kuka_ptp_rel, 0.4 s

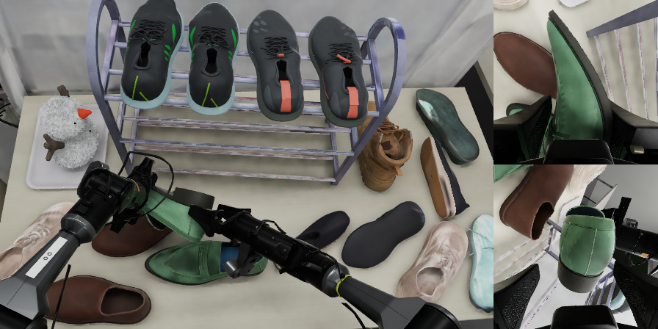R joints 36 84 -36 -32 -29 -102, 289 -3 217, 54 78 -32, -30 54 79, 99. L joints -25 96 -70 5 51 -90, 344 150 173, 32 -7 -95, 84 -43 32, 62. Camera -3 6 1046, 43 -10 -90, -5 -99 9

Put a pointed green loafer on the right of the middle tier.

R: PTP_REL {A1 1.01, A2 3.78, A3 -2.93, A4 2.15, A5 -0.31, A6 -1.89}
R: GRIP(99.8)
L: GRIP(21.2)
